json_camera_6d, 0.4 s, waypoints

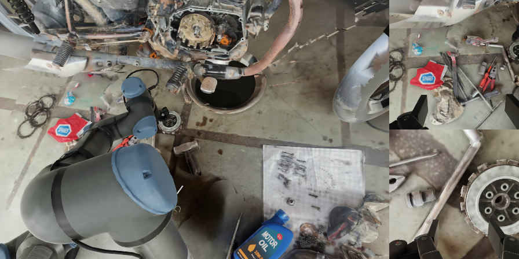R -159 -13 1017, 12 40 91, 86 -49 10, 59. L -549 -55 584, 19 -12 97, 97 19 -17, 88. Camera 971, -12 -40 -91
{"right": {"position": [-0.159, -0.013, 1.017], "rotation": [-0.487, -0.775, 0.402, 0.865, -0.492, 0.100], "gripper": 0.059}, "left": {"position": [-0.549, -0.055, 0.584], "rotation": [0.164, -0.975, -0.148, 0.968, 0.188, -0.167], "gripper": 0.088}}

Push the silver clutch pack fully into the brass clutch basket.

{"right": {"position": [-0.156, -0.023, 1.026], "rotation": [-0.488, -0.774, 0.403, 0.864, -0.493, 0.101], "gripper": 0.058}, "left": {"position": [-0.549, -0.055, 0.584], "rotation": [0.164, -0.975, -0.148, 0.968, 0.188, -0.167], "gripper": 0.088}}
